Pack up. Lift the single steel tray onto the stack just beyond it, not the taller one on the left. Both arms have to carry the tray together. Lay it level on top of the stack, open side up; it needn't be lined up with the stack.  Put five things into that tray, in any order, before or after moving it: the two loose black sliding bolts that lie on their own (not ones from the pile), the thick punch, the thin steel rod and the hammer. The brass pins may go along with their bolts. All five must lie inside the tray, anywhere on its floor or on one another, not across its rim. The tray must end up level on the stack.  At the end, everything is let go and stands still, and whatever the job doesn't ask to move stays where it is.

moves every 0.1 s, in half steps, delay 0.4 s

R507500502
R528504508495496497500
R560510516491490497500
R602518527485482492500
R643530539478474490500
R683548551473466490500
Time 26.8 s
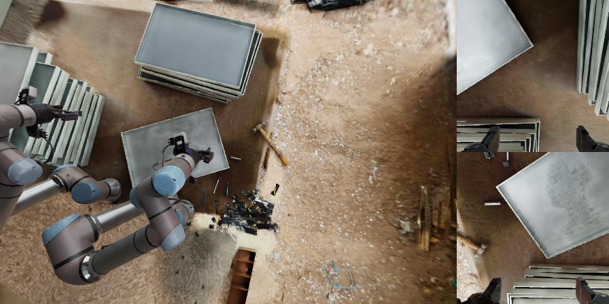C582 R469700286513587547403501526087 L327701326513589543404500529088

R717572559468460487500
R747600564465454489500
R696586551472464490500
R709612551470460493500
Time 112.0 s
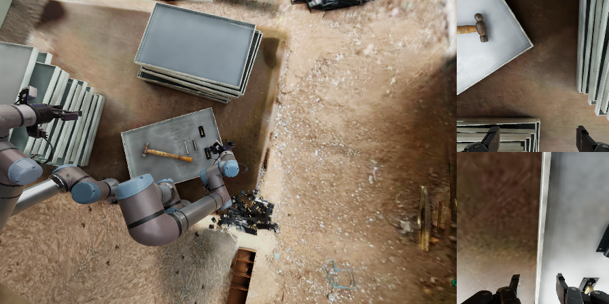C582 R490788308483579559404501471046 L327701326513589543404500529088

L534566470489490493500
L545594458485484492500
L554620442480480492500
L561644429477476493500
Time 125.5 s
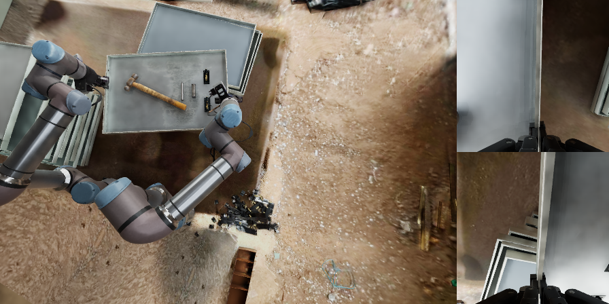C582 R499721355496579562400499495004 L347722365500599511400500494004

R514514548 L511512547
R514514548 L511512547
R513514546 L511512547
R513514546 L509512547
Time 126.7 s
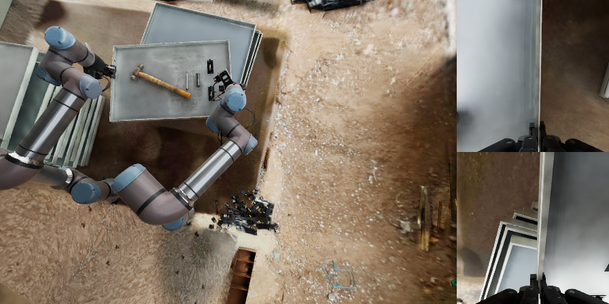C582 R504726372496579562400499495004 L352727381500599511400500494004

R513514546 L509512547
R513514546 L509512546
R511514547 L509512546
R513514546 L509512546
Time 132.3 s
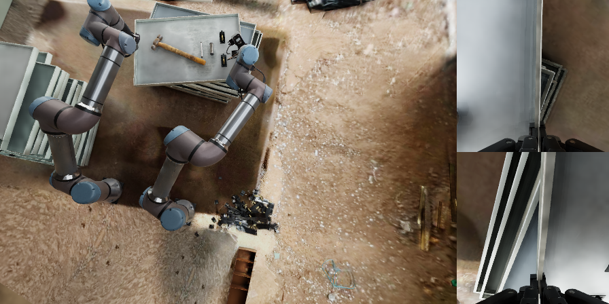C582 R518745430496579562400500493004 L366746438500599511400500493004

R500510500 L498508501
R500510500 L498506501
R500508500 L496502501
R499508498 L496500501
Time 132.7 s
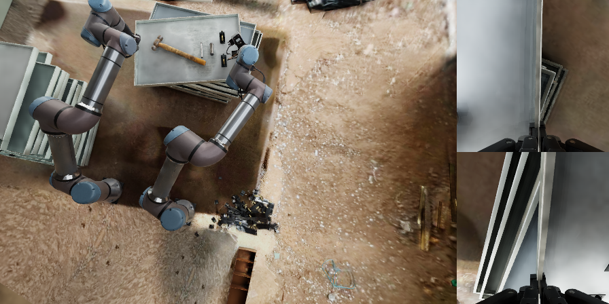C582 R518745430496578562400500493004 L366748438499599511400500493004

R499508498
R499506498
R500504500
hold
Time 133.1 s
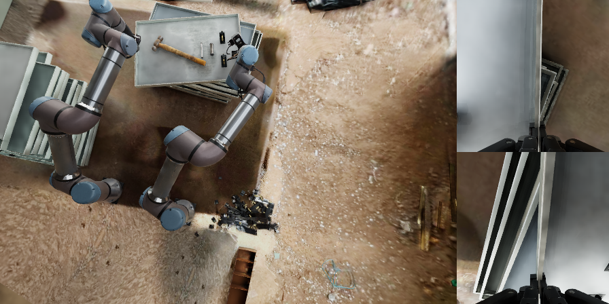C582 R518746430496578562400500493004 L366749438499599511400500493004

hold
hold
hold
hold
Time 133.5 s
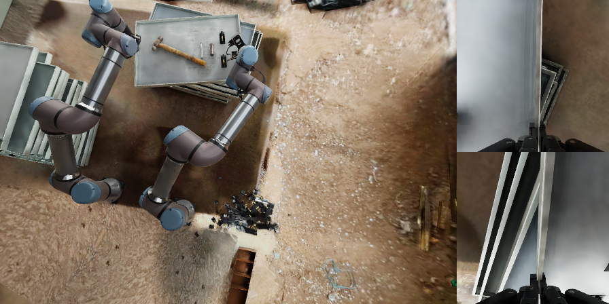C582 R518747430496579562400500493004 L366749438499599511400500493004

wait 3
R502502499 L500504500
R502504499 L500508500
R502506499 L500508500
R502508499 L500510500
R502506499500500500536 L500508500500500500536
R502504499500500500536 L500506500500500500536
R502502499500500500536 L500504500500500500536
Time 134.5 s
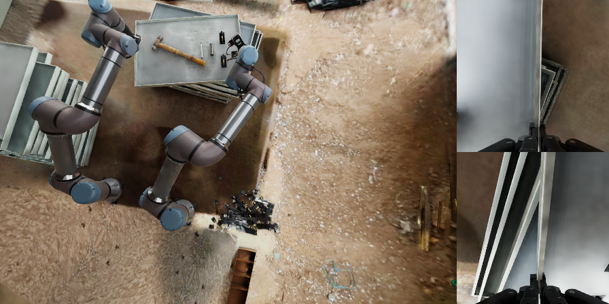C582 R518747430496579562400500493004 L366749438500599511400501493004

R502502499500500500536 L500504500500500500536
R499504498498500501523 L501506497498500501525
R499504498498500501508 L501506497498500501510
L501506497
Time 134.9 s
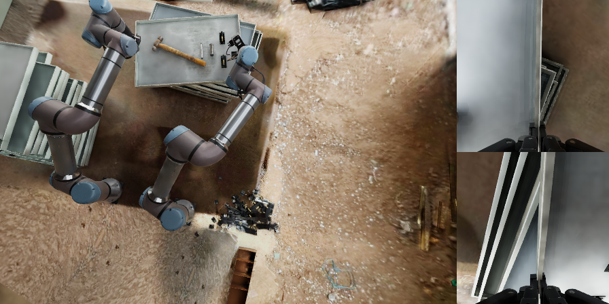C582 R518747430496579562400500493017 L366749438500599512400501493016

L501506497
L502504499
L502504499
hold
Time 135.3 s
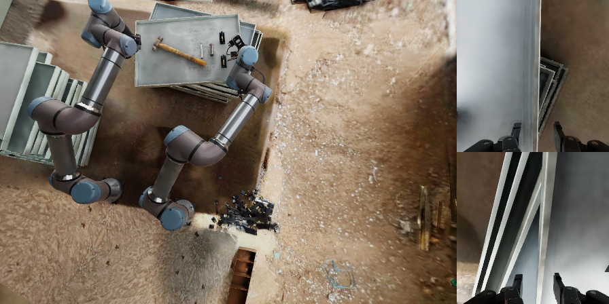C582 R518747430496579561400500493040 L365749438500599512400501493040

hold
hold
hold
hold
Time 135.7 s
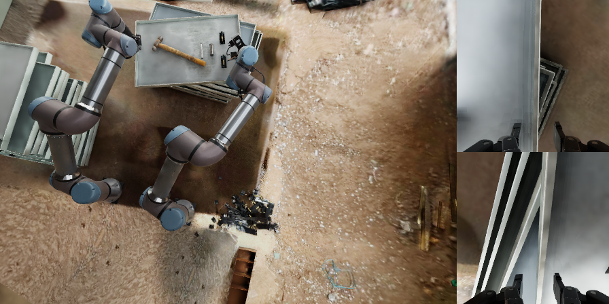C582 R518748430496579561400500493040 L366750438500599511400500493040

R500478500 L500478500
R501458497 L501458497
R501428478 L501428478
R504402461 L504406461
R505384433 L505392433
R508376409 L506376410
R506392410 L505390412
R505406418 L505406418
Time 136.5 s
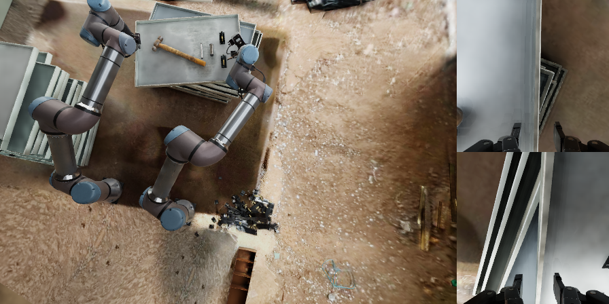C582 R518743429496579561400500493040 L366745436499599511400500493040

R502434442 L502434442
R501458464 L500458462
R501476478 L499476479
R501486489 L499486490
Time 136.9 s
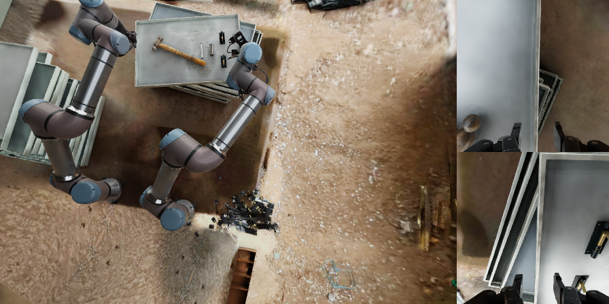C582 R519729419496579561400500493040 L367731427500599511400501493040

R500492494 L498492494
L499494496
L499496498
R499502503
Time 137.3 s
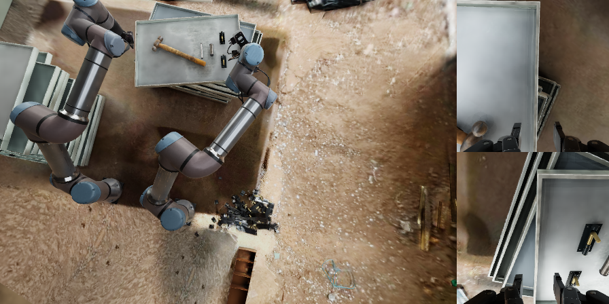C582 R520724415496579561400500493040 L367726423500599511400501493040

R499504504
R499504504
R499504504
R501504504
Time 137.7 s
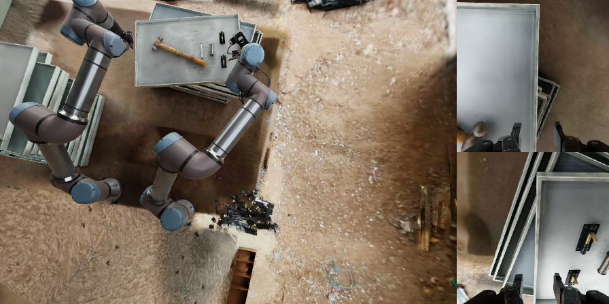C582 R520723414496579561400500493040 L367726422500599511400501493040

R501504502
hold
hold
hold
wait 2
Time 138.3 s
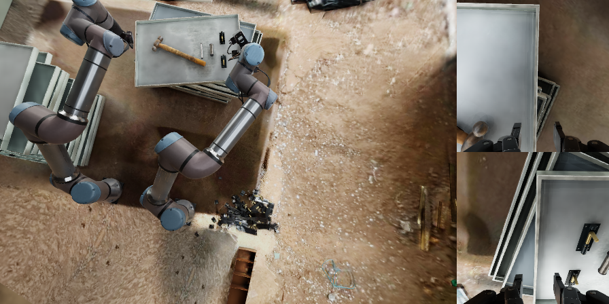C582 R520724415496579561400500493040 L367726422500599511400500493040

hold
hold
hold
hold
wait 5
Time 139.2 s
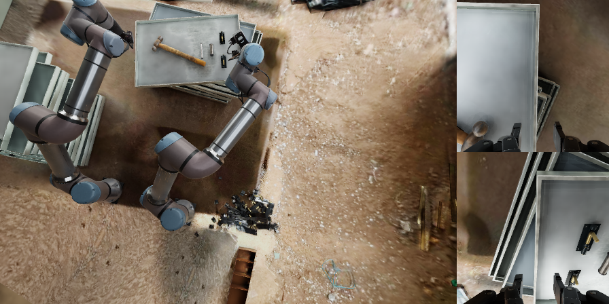C582 R519724414496579561400500493040 L367726422500599511400500493040

done
